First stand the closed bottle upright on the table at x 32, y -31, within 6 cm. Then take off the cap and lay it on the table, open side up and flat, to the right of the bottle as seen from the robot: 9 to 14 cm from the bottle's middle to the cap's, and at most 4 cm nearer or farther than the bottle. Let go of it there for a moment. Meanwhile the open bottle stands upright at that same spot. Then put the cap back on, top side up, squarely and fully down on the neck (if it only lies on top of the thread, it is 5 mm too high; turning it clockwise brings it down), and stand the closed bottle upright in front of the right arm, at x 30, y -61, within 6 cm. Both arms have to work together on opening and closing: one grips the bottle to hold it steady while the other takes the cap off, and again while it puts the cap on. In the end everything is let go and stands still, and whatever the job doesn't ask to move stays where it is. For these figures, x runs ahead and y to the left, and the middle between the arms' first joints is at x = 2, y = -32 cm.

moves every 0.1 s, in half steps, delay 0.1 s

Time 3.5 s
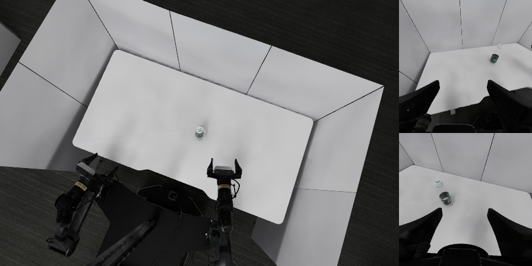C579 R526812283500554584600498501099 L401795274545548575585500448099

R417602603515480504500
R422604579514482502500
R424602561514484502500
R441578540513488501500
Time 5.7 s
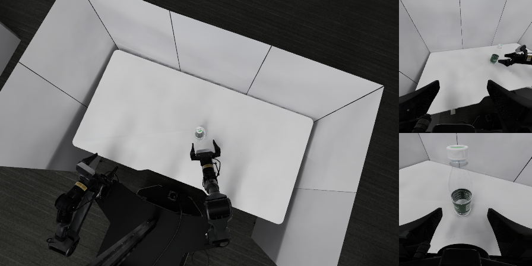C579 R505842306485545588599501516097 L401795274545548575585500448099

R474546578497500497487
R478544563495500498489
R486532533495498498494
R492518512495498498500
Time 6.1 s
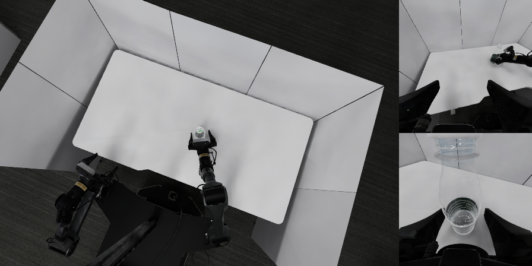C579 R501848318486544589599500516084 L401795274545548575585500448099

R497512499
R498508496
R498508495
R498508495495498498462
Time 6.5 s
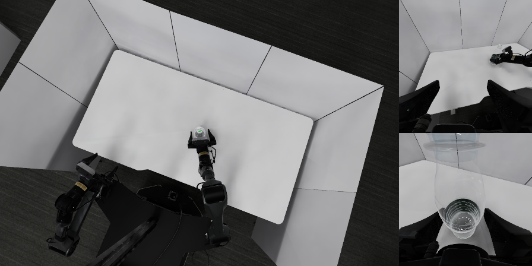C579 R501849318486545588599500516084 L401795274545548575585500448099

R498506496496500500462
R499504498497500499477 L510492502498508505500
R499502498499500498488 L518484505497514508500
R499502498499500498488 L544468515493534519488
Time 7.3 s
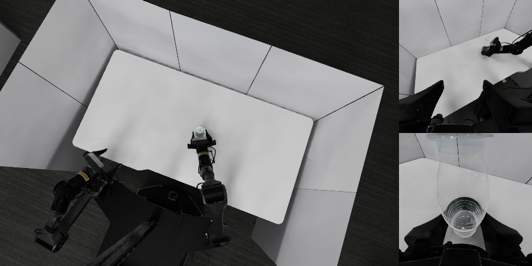C579 R501849318486547587599499516059 L413788279556564552562509422076

R453470453501484502490 L637480550491576524488
R415472420503472503490 L643504545492574521482
R387474397508464503490 L646522541491572519487
R373474389509460505490 L647544530490568516494
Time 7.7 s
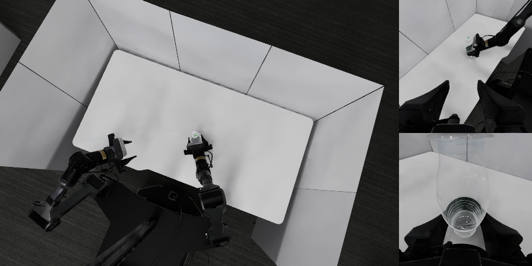C579 R491849306476551583596499528059 L435788288560577522522510403052

R372474387510460507490 L645558524491566513500
R410476422510472508490 L637574512490560511500
R448480458510482508490 L629576503490556507500
R477488488510494508490 L603566495491544504500
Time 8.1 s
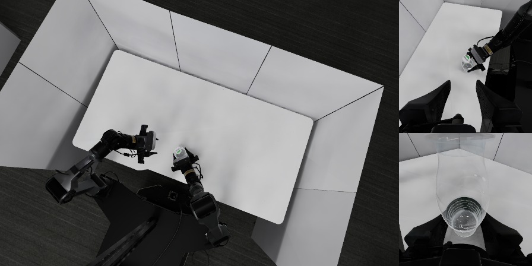C579 R474849290461551577589499546059 L457802291555584494487501401052

R491498500509498509490 L582556491494536501500
R495502502508500507490 L551530492497522499500
R496504502505500506490 L532512494498512496500
R497504499 L518498496500504496500
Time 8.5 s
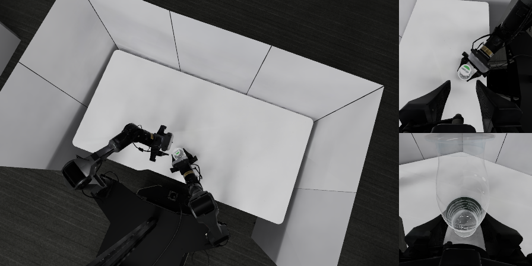C579 R473849291460547578589499546059 L466810290551585483472498404052

R499504498 L514494498
R498504496 L512494497
R498504496 L510494498
R498504496 L509494496
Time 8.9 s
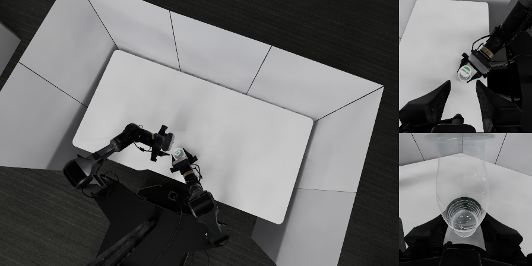C579 R473849291459547579589499546059 L467810290551584483472498404052

R498504496 L509494496
R500504496 L508496499
R500504496 L506496499
R500504496
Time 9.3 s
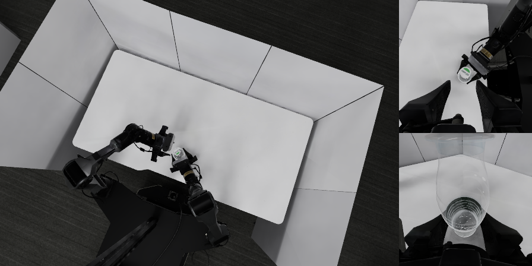C579 R473849291459546579589500546059 L468810290552583483471498404052

R500504496
R501504497
R501504497
R501504497
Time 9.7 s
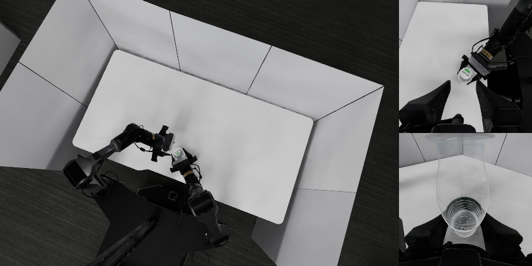C579 R473849291459545579588500547059 L468809290552583483471498404052

R501504497 L512516492499512503500
R501504497 L525530487500522504500
R501504497 L537546479501536506494
R501504497 L541556470501544506494
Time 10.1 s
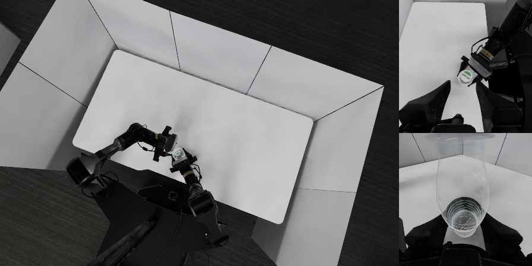C579 R473849291458545579589500547059 L472814289550584479463499407049

R501504497 L529542476500534504500
L513524481499520503500
L502506490499508503500
L497500493
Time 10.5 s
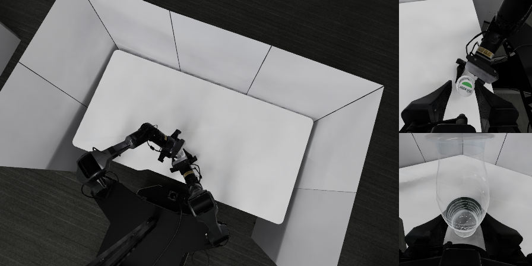C579 R473849291458545579589500547059 L476819287545585473450499414046

L495500494
L493500494
L493500494
L496500495
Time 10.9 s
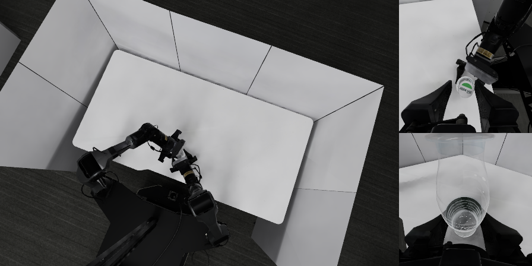C579 R473849291458545579589500547059 L476819287545585472449499414046

L497500497498502501473
L497500499500502500473
L498500501500500500487
L499500503500500500491
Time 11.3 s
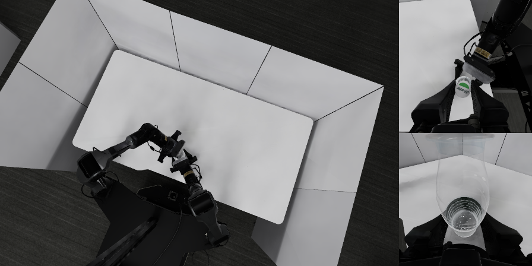C579 R473849291458545579589501546059 L476819286544585471449498414030

L499500503500500500491
L501500502500500500491
L501500502500496500490
L499500503500492500490
L502500504502474499490
L499500503500456500490
L499502503500438500490
L500500504500428500490
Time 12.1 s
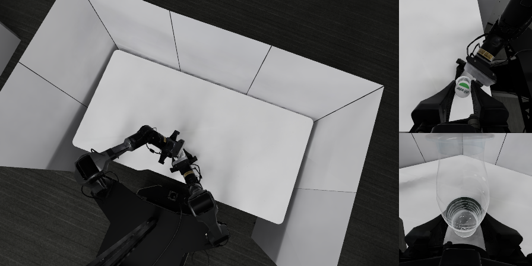C579 R473849291458545579589500546059 L476819286548585480465498406030

L500500504500428500490
L499500503500432500490
L499500503500438500490
L499500503500444500490
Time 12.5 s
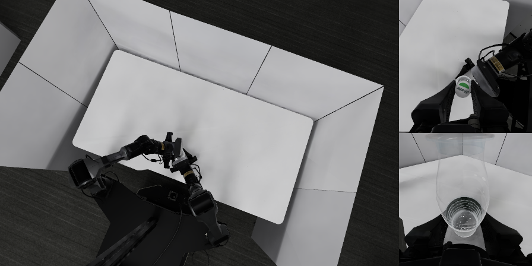C579 R473849291458545579589500546059 L476819286551586500503499400030

L498500501500448500490
L498500501502450499490
L498498501501452497490
L497498499501452497490
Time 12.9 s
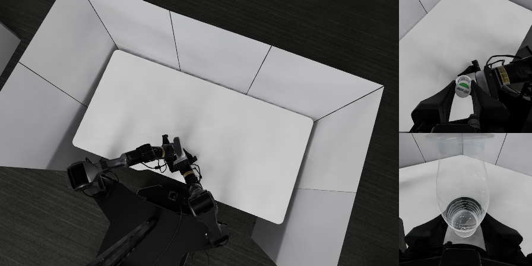C579 R473849291458545579589500546059 L476819287548587515531500405030

L497498499501452497490
L497496499502452499490
L497496499502448499490
L498494501502444499490
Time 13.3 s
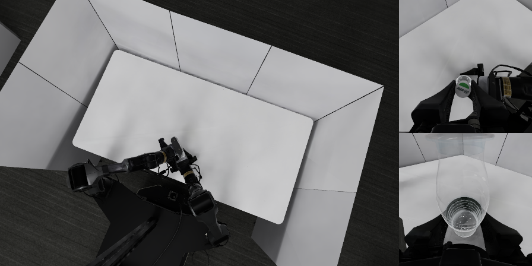C579 R473849291458545579588500547059 L476819287541586529556500417030

L498494501502438499490
L498496501502434499490
L498496501502436499490
L500496500502440499490
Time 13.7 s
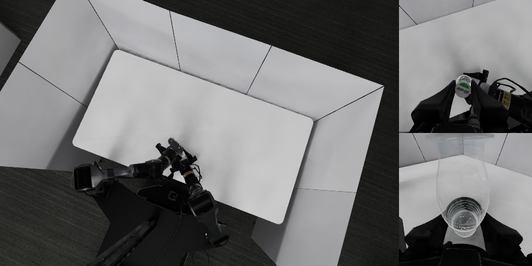C579 R473849291458545579588500547059 L476818287528586542582502443030

L499496498502458499490
L501496497502476499490
L503484497502490499490
L503472497
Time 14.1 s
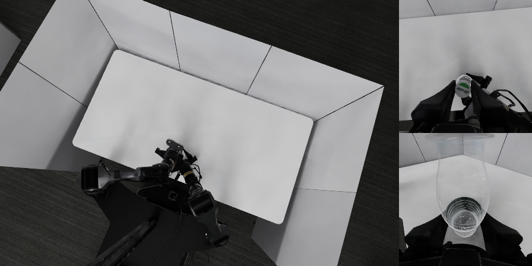C579 R473849291458545579588500547059 L476817288519586547591502459030

L500464485503504497490
L495464474501512497490
L485470456501518497490
L477478445500524500490
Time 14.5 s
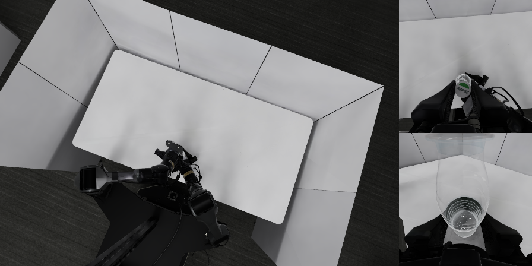C579 R473849291458545579589500546059 L476812284523585547590500456030

L478490457501518502490
L487498477501512502490
L494500492501506502490
L496502495
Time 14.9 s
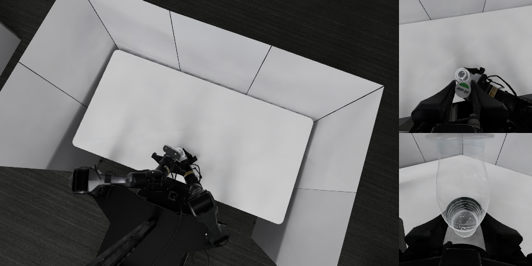C579 R473849291458545579589500546059 L474810280525586545587501450030

L496502495
L496502495
L497500497
hold
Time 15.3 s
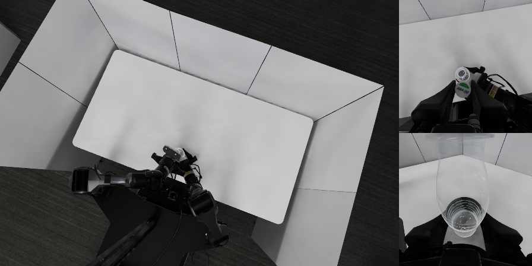C579 R473849291458545579589500546059 L473811279525586545586501449030

hold
hold
hold
R500500500500500500532 L496502500498500501490
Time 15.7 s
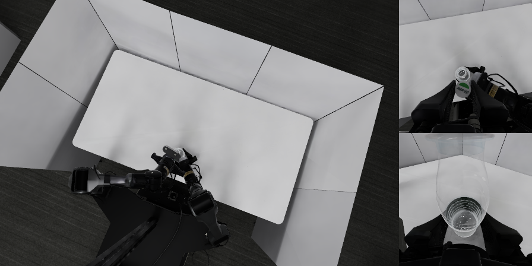C579 R473849291458545579589500546059 L473810279525586545586501449030

R500500500500500500532 L491504500496498502490
R499492503503500501521 L474512496484494503490
R496472511511500504500 L456520496470488502490
R513450476511500506500 L437526482450482501490
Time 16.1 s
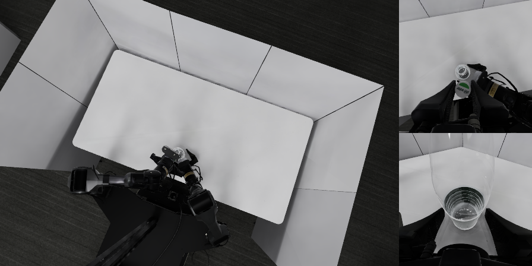C579 R474853288460551576589500547089 L469812278524589539587499450030

R533432441511500506500 L427528470436480498490
R534404434512502517500 L437520449425480490490
R527390444511504530500 L453510436420480484490
R508360465511506554500 L480494432422480474490
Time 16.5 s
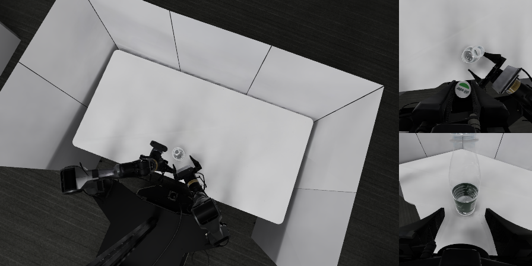C579 R479843277458548577589504546089 L457815271522597505592481466030

R501342478511506572500 L502482431423480467490
R498332477509502582481 L526468442426478459490
R497334469505498583481 L545456453428476453490
R494340459501492581474 L564446476435472448490
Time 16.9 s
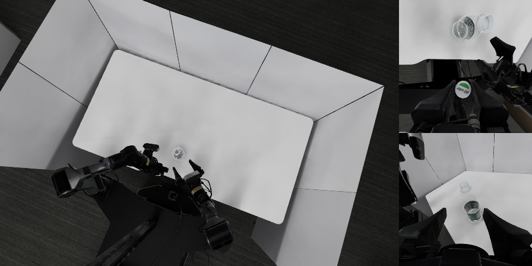C579 R480819272445527579582538543072 L458811261541585468588454491030

R494348452500486577483 L573438496438468447490
R495380456499486560488 L577436524445462446490
R496408462498486545495 L576438547450458448490
R498442477501492526500 L562452560460460456490
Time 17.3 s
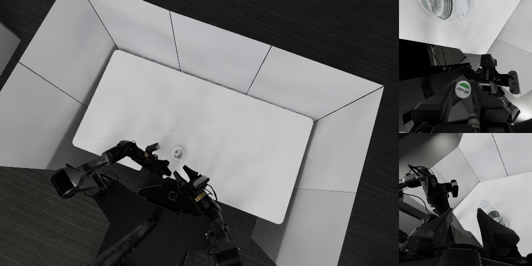C579 R479800265434507575560566546051 L469801261570556455570433525030

R500464489504496514500 L550462561471464465490
R500478496505498506500 L530478548481476478490
R502482499506500504500 L519488533488484488490
R502480499506500504500 L510496522493490494490
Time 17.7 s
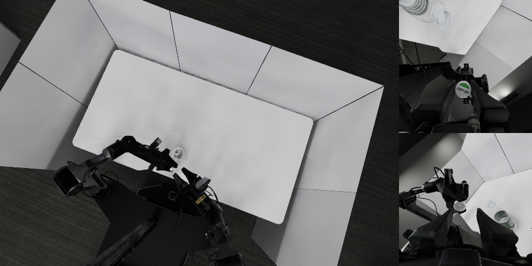C579 R479798264433506574556569546051 L475796268584539461554428543030

R502480499506500504500 L507502515497494497490
R502482499506500504500 L504504514
R500486500 L504504514
R500490500 L504506514
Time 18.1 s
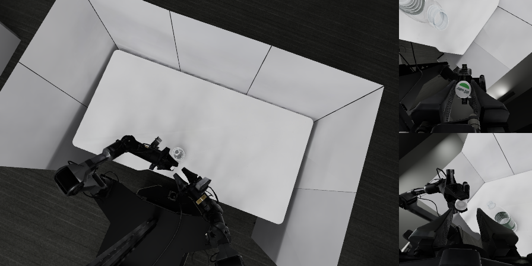C579 R479796264433504574556569546051 L475795268584538462553427544030

R500494500 L504506514
R500496500 L502504510
L501502506
hold
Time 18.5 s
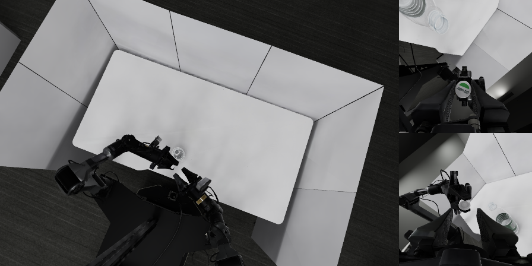C579 R479795264433502574555569547051 L476796270585537463552428545029

hold
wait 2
R487500515501500497495
R476498529501500497495
R466498542
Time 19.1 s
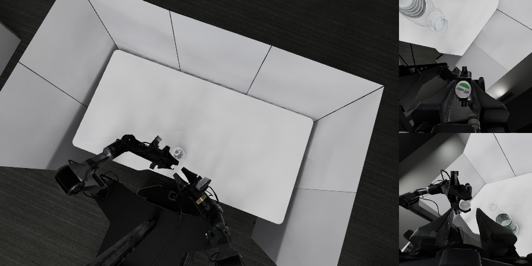C579 R478795265433502574555568549047 L476796270585537463552428546029

R465500549
R476504535
R489506520
R496510511
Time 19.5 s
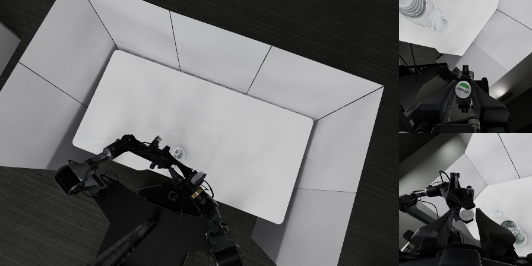C579 R474794270433500574555568549046 L476796270585537463552428546029

R497510508
R497510508
R497510508
R498508505
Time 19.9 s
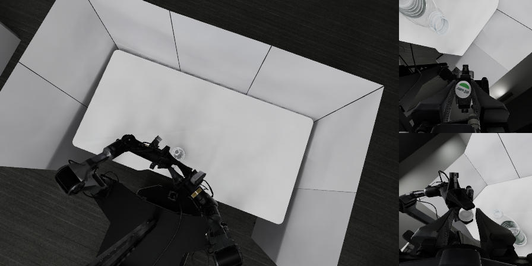C579 R473794271433502574555568548046 L476796270585537463552428546029

R499506503
hold
hold
hold
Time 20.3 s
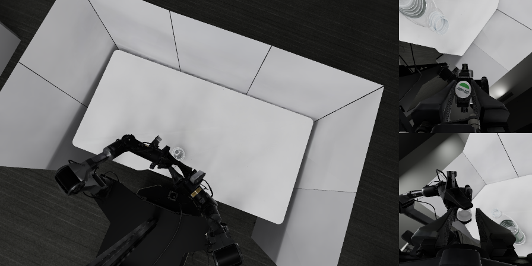C579 R473795271433503574556568548046 L476796270585537463552428546029

hold
R500500500500500500474
R500500500500500500474
R500500500500500500486
R500500500500500500491
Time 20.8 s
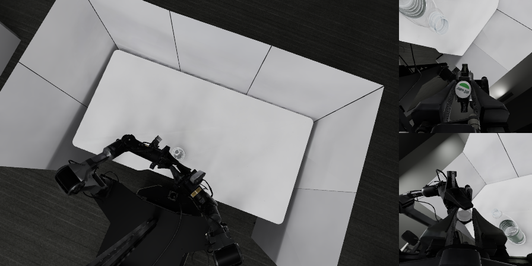C579 R473795271433503574556568548030 L476796270585537463552428546029

R500500500500500500491
R500500500500500500491
L500500500500500500521
L500500500500500500521
L500500500500500500513
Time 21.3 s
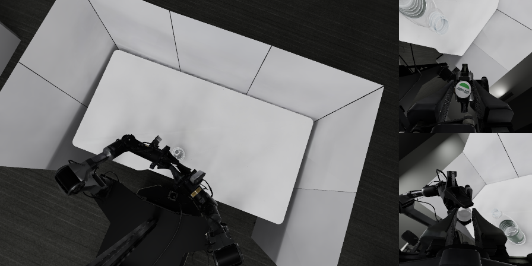C579 R473795271433503574556568548030 L476796270585537463552428546049

hold
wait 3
R513498485
R526498471
R537502461498500501490
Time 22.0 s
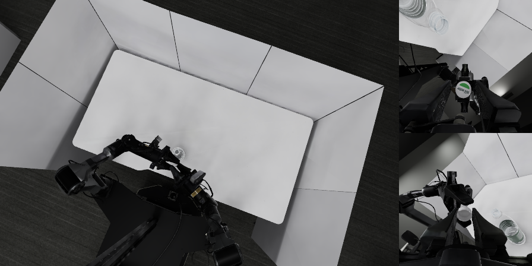C579 R475794270434502575556568548030 L476796270585537463552428546050

R542510457496500500490
R539528484483508497490
R534542511473514495490
R546568538457528493490
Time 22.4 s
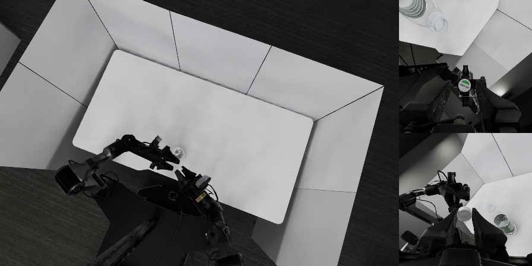C579 R480798267436509576559570541030 L476796270585537463552428546050

R559584557448538491490
R572598562436548490490
R578608555428552491490
R575612540424552493490
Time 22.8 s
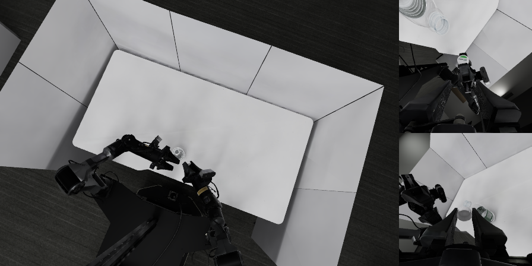C579 R491813277457539582569572503030 L476796270585537463552428546050

R571612529423552495490
R560606517421552496490
R552602509422554498490
R539596500420554499490
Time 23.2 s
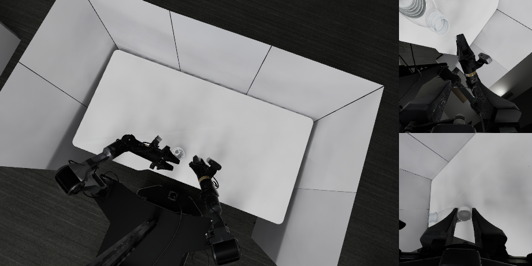C579 R501830282482573566566559453030 L476796270585537463552428546050

R529592491420552499490
R513584481420550499490
R504580474420548499490
R495568469427542498490
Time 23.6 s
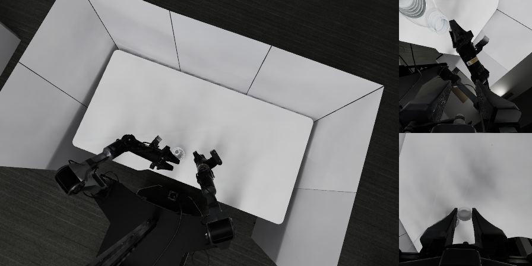C579 R504845282497595531548528417030 L476796270585537463552428546050

R490556467434536499490
R489542472452528500490
R491534475467520500490
R498538481481512498490
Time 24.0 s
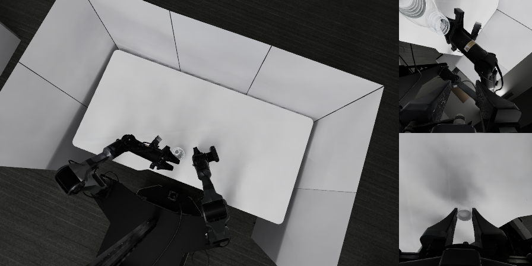C579 R502853279499600503534503406030 L476796270585537463552428546050

R501546488490506498490
R503544492495504498490
R503538497
R503524497
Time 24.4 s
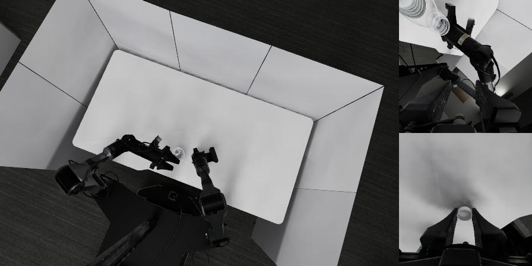C579 R502860278501600497533497406030 L476796270585537463552428546050

R502514495
R503508492
R505506491
R505506491
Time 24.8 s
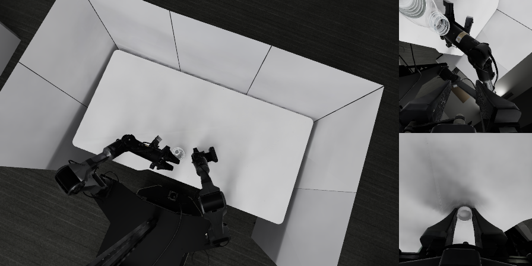C579 R502861278500600498533498405030 L476796270585537463552428546050

R505506491
R503506492
R504506494
R504504494500502500527
R504504494499500498527
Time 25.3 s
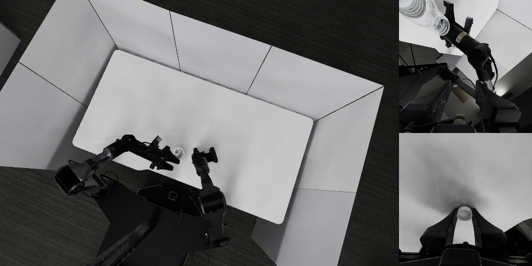C579 R502862277500600498531498405039 L476796270585537463552428546050

R503502497500500500517
R500500500
hold
hold
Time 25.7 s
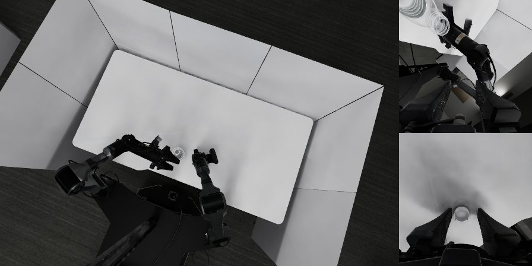C579 R502862276500600498531498405055 L476796270585537463552428546050

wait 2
R497482503
R494466507499500498500
R493450510
R490436516
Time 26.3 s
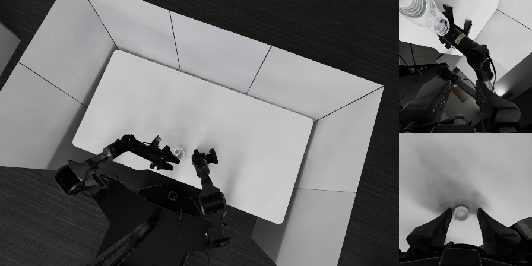C579 R502860276501600497530497405055 L476796270585537463552428546050

R492446517
R497462512
R497474508
R500478509
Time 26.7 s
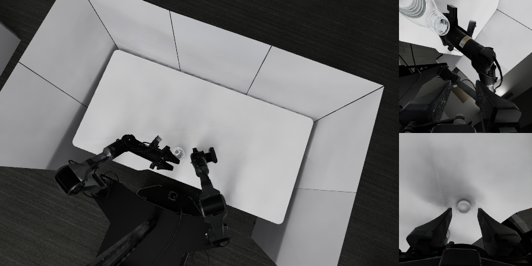C579 R501856277501600497530496405055 L476796270585537463552428546050

R498478510
R498478510
R500482509
R500490504
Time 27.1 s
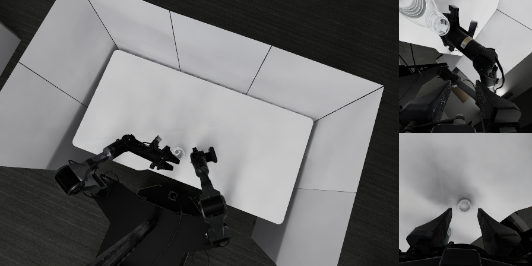C579 R501854278501600498530497405055 L476796270585537463552428546050

R501496502
hold
hold
R501516502501500502494
R503532501501500502494
